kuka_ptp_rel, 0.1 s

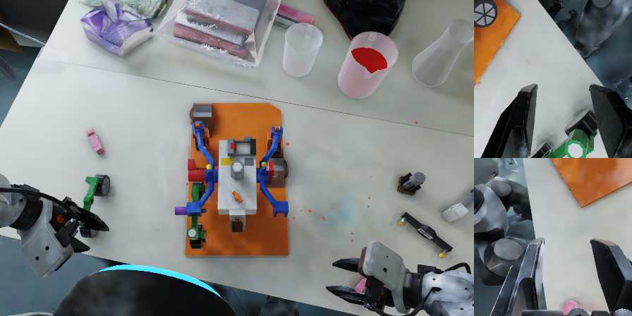R joints 26 -99 15 -7 57 -21 61, 145 -199 72, 8 79 -61, 94 -26 -22, 35. L joints 27 103 4 -4 -13 -57 -51, 144 206 91, -7 -55 -83, -71 61 -34, 39. Camera 83 -44 682, 37 6 -93, 16 -99 0

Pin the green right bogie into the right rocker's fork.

R: PTP_REL {A1 2.57, A2 5.31, A3 0.38, A4 5.40, A5 2.72, A6 -4.13, A7 -0.50}
R: GRIP(36.3)
L: PTP_REL {A1 -1.72, A2 -2.25, A3 4.52, A4 -4.78, A5 5.45, A6 -0.52, A7 -4.56}
L: GRIP(40.4)
